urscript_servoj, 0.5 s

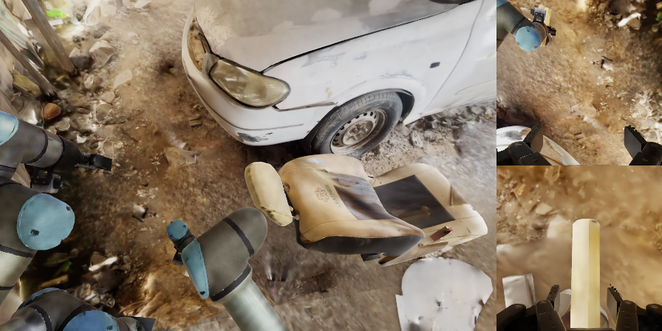R joints 136 -26 88 -154 -93 61, 381 229 -60, 5 -2 -100, 25 97 -1, 55. L joints 73 -127 113 -103 -82 -14, 372 395 605, 47 2 -88, 0 100 2, 88. Camera -51 -57 1171, 63 4 -78, 7 -100 0
servoj([2.3660, -0.4614, 1.5429, -2.6795, -1.6284, 1.0578]) # right
rq_move(94) # right
servoj([1.2686, -2.2091, 1.9730, -1.8032, -1.4231, -0.2448]) # left
rq_move(0) # left

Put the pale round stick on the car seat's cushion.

servoj([2.3642, -0.4463, 1.5335, -2.6858, -1.6284, 1.0552]) # right
rq_move(91) # right
